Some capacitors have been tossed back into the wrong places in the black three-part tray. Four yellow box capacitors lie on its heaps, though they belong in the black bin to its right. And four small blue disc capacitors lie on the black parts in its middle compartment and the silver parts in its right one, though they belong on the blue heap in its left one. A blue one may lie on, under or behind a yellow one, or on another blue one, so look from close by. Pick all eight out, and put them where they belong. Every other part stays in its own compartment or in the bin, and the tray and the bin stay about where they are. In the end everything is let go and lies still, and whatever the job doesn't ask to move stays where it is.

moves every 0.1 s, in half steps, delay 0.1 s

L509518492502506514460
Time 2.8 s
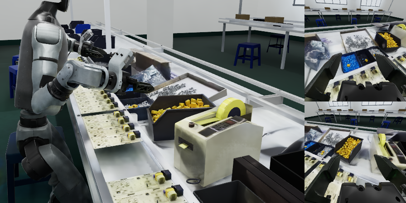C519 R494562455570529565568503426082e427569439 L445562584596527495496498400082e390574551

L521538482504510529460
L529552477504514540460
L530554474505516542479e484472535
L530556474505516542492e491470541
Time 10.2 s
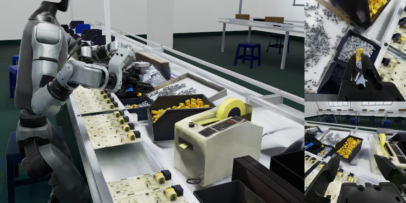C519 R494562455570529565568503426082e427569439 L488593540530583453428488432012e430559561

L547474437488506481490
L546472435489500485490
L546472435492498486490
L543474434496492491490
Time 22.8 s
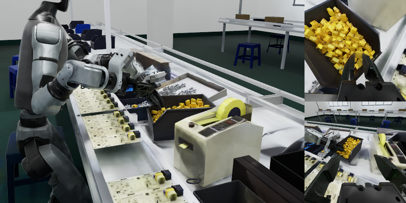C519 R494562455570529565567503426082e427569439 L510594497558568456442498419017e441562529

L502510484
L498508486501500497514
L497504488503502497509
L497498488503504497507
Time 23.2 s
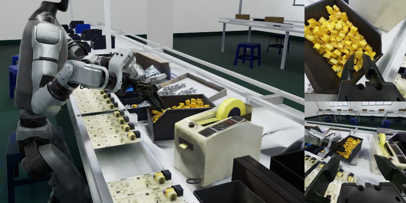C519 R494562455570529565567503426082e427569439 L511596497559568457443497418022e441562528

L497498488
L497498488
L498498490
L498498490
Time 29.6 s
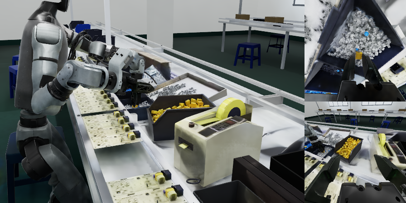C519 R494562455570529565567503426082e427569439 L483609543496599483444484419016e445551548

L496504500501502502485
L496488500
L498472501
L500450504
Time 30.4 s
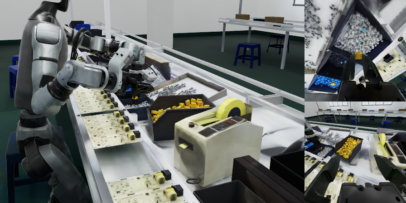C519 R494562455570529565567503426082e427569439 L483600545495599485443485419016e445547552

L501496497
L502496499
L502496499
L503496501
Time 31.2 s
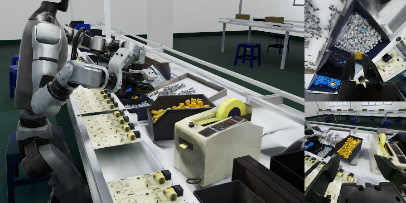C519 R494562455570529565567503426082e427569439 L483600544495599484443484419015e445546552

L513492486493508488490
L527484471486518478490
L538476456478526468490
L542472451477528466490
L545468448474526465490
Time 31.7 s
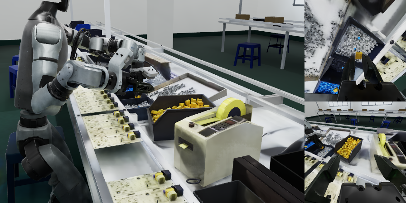C519 R494562455570529565567503426082e427569439 L487597540505597476434485426015e444547554

L548466445472526466490
L550464439471520469490
L551464437473516468490
L548464434476508473490
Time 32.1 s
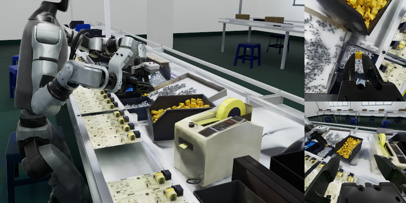C519 R494562455570529565567503426082e427569439 L495591531518590461422489438015e443548554

L546462435479500476490
L545466433485488480490
L543468434490480482490
L537496439495472489490
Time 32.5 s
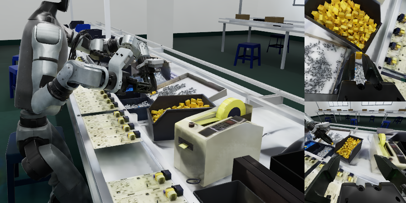C519 R494562455570529565567503426082e427569439 L503586519530582452421493439015e445549548

L533518449499470494490
L522524469501476497490
L517528484504480498490
L513526486504482498490
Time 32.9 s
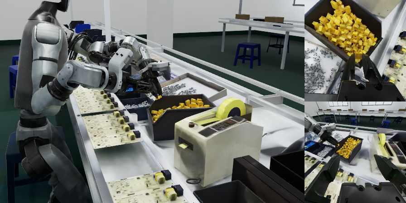C519 R494562455570529565567503426082e427569439 L507588510540580456431495428015e447551539

L513526479501484497490
L512520482501488497490
L509518485501490497490
L506510493501494497490
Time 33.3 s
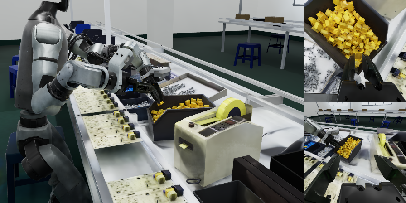C519 R494562455570529565567503426082e427569439 L509592507544581461438496422015e447552534

L506506493501496497490
L503508488499498498490
L504512490502496499490
L507508486501496497490
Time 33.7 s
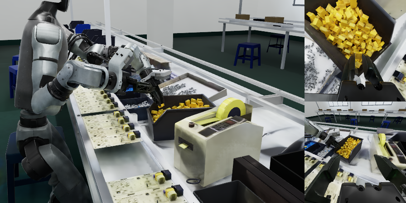C519 R494562455570529565567503426082e427569439 L510594507545581464441497419015e447553532

L506510489
L505506491
L504500494500498496514
L503496492500500496509
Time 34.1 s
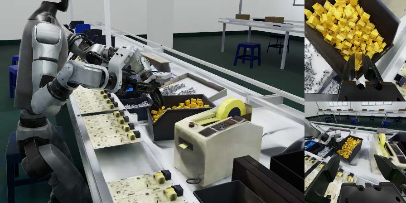C519 R494562455570529565567503426082e427569439 L510596506546582465443497418016e447552531

L502496490499502498506
L501498491
L501498493
L500496496
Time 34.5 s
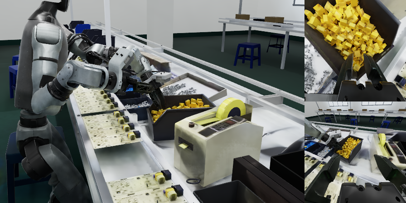C519 R494562455570529565567503426082e427569439 L511596506546582466443498418024e447552530

L500498496
hold
hold
hold
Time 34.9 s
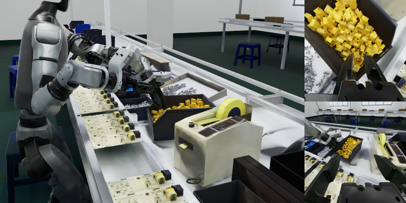C519 R494562455570529565567503426082e427569439 L511596505547581465442498418024e447552531

L492484512503502503500
L485466522507504506500
L475452533509508511494
L470450541513510514494
L461466547514514518500
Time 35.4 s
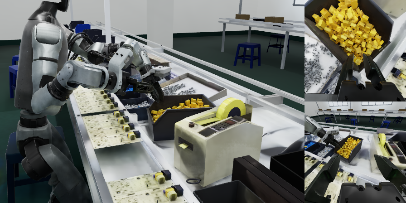C519 R494562455570529565567503426082e427569439 L508590510543584467440499420021e448551534

L456484549515514520500
L456510549516514522500
L459526546515514520500
L462536549514514518500
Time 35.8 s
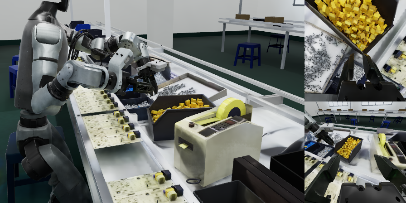C519 R494562455570529565567503426082e427569439 L502588519530591473434500425019e448547541

L466536547513514516500
L478524529507510512500
L480520524507508510500
L481520528507506510500
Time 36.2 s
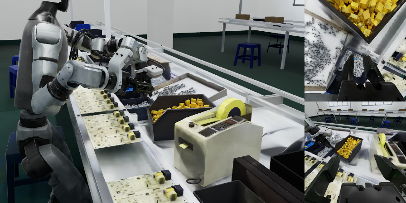C519 R494562455570529565567503426082e427569439 L496594526520596479429499430019e447548545

L481520532508504509500
L486518523505504507500
L490514522504502505500
L493510518504502505500
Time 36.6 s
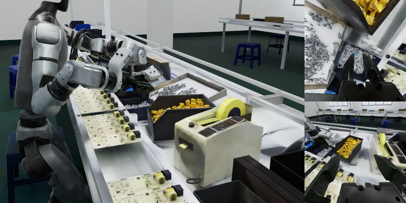C519 R494562455570529565567503426082e427569439 L493598530514597482426498432019e446548547

L494508518
L494508518503500503500
L496508517
L496508515503500503500
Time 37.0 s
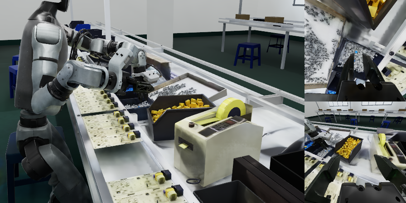C519 R494562455570529565567503426082e427569439 L492600532511598484425498434019e446548548

L496506515
L498504512
L500500511
L502498506
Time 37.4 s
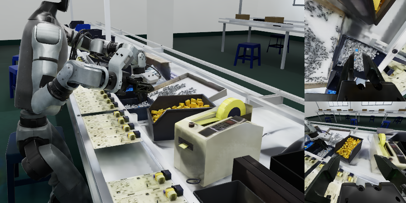C519 R494562455570529565567503426082e427569439 L491601534510598485425498434019e445549549

L502498506
L502498504
L502498504
L502498504
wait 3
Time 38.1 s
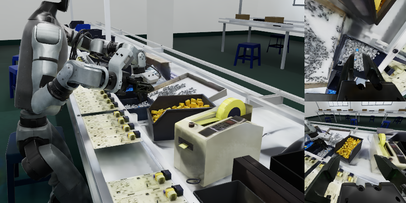C519 R494562455570529565567503426082e427569439 L491601534510598485425498434019e445549549

hold
L502516499501500502500
L504532498
L506536498
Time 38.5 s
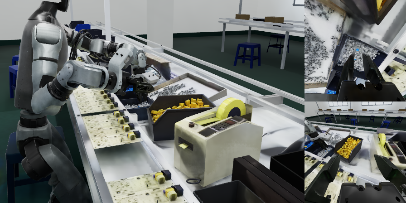C519 R494562455570529565567503426082e427569439 L491602534510598485425497433019e445549548

L504530498
L504520498
L504516498
L503510497
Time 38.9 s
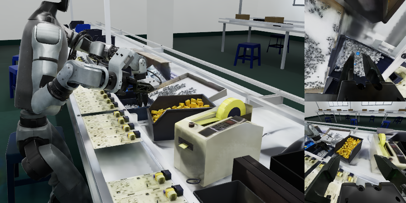C519 R494562455570529565567503426082e427569439 L492607534509598485426497433019e445551546

L501508497
L499506498
L499506498
L498506496500502500481
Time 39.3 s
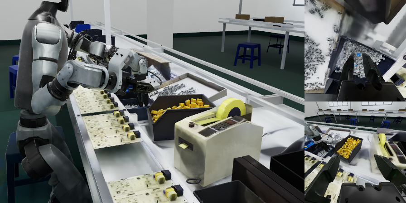C519 R494562455570529565567503426082e427569439 L492607534510598485426497433019e446551545

L497506497500502500481
L496506502503502501493
L496506502503502501493
L496506502501500502493
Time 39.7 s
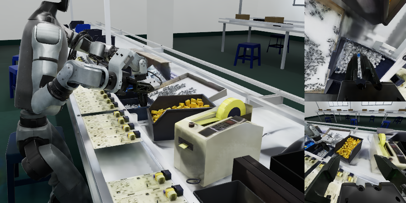C519 R494562455570529565567503426082e427569439 L492607533510598484425497434007e446551546

L496490502
L494474502
L491450504
L494432501
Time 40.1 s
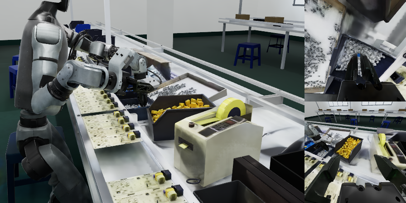C519 R494562455570529565567503426082e427569439 L492605535510598486426498433007e445550547

L494450496
L494476492
L497492493
L500494496
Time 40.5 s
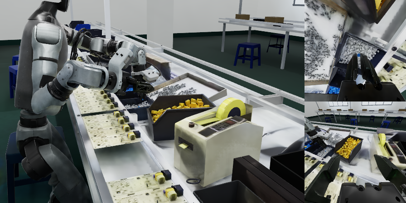C519 R494562455570529565567503426082e427569439 L491599535510598486425498434007e445547550

L501494497
L501494497
L501494497
L501496497
hold
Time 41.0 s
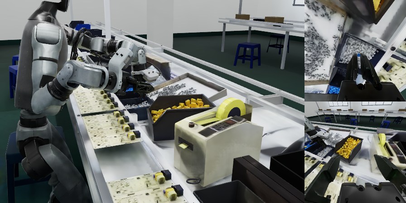C519 R494562455570529565567503426082e427569439 L491598535510598485425497434007e445547550

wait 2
L492500521
L483502542499498498493
L474504557499496498493
L472504556
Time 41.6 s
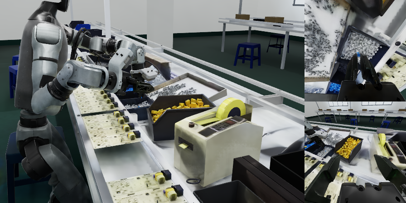C519 R494562455570529565567503426082e427569439 L489598541510599486426498432007e443547554

L472500557497498497493
L472500557497498497493
L474500557497496497493
L475500559497496497493
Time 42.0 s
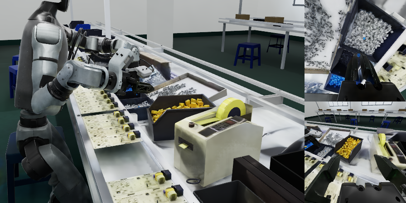C519 R494562455570529565567503426082e427569439 L483599553511599487429498430007e436547563

L476502560495496498493
L474502561495496498493
L475502563497496497493
L474502566497494497493
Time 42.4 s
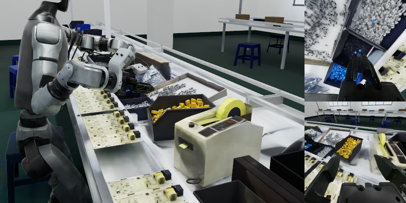C519 R494562455570529565567503426082e427569439 L478599565512598486431498428007e429546569

L474502566497494497493
L474502567497494497493
L474504567497494497493
L477506562497494497493
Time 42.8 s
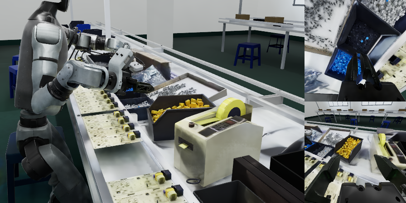C519 R494562455570529565567503426082e427569439 L473599576513598485433498426007e424545572

L481506547
L484514535
L487522530
L488524527
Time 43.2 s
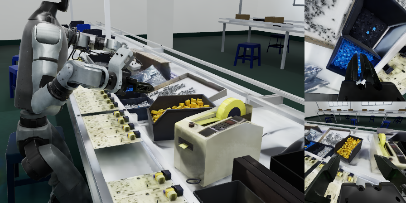C519 R494562455570529565567503426082e427569439 L470601584514598484434497425007e421545573

L490522522499496498493
L491518519
L493512514
L494510511
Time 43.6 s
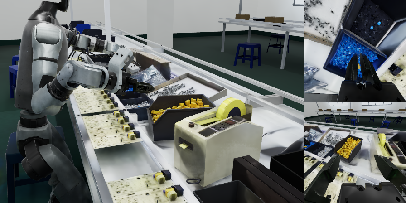C519 R494562455570529565567503426082e427569439 L469604586515598483435497424007e421547573

L495514509
L495516509
L493518509
L492516512
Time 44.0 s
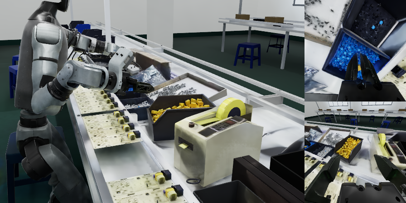C519 R494562455570529565567503426082e427569439 L469606587515597483435497424007e422547572

L493510509503498501514
L492506508503498501509
L492504508501498502506
L492504508
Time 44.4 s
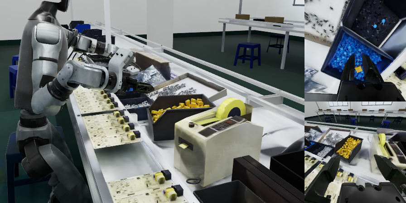C519 R494562455570529565567503426082e427569439 L469607587515597484435498424016e422548572

L492504508
L495502504
L496502502
hold
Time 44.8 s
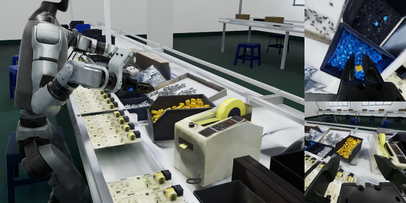C519 R494562455570529565567503426082e427569439 L469608588515598484435497424016e422548572

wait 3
L501482493503500501500
L505462487503502503500
L512458467507506506500
L519466448508512509500
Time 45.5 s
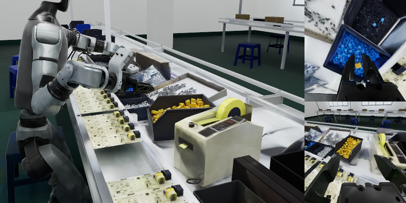C519 R494562455570529565567503426082e427569439 L469604587514598486435498424016e422547573

L518486440513514514500
L519498442513512516500
L511504459509508511500
L507512471508506509500
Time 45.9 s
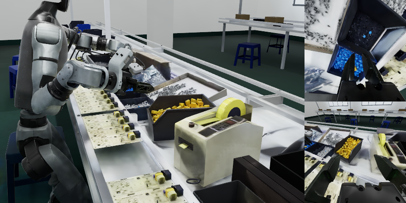C519 R494562455570529565567503426082e427569439 L473601577507599491429498429016e426545571

L506518473508506508500
L511518474507506506500
L507514482506504504500
L507512486506504504500
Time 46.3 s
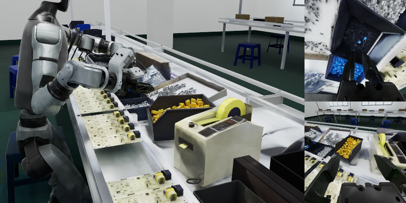C519 R494562455570529565567503426082e427569439 L474604572501600493426497432016e429547569

L508510488505502502500
L509508490505502502500
L508508492
L508508492505504502500
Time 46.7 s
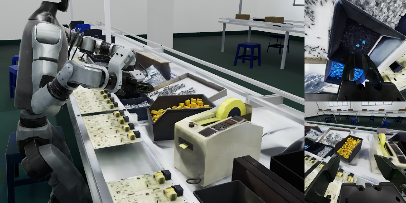C519 R494562455570529565567503426082e427569439 L474606569500600495426496433016e431548567

L507508491
L506506493
L505502496
L504500498
